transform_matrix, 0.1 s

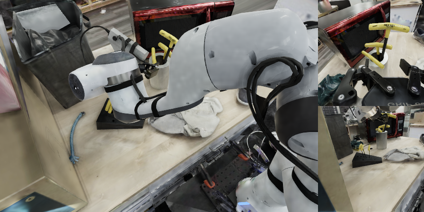R 593 96 246, 35 -84 -42, -94 -31 -16, 78. Camera 110 383 760, 46 -31 -83, -57 -82 0
matrix: -0.005 -0.935 0.354 0.593 -0.452 -0.314 -0.835 0.096 0.892 -0.165 -0.421 0.246; gripper: 0.078

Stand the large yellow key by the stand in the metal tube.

matrix: 0.010 -0.945 0.327 0.586 -0.454 -0.296 -0.840 0.105 0.891 -0.141 -0.432 0.247; gripper: 0.088
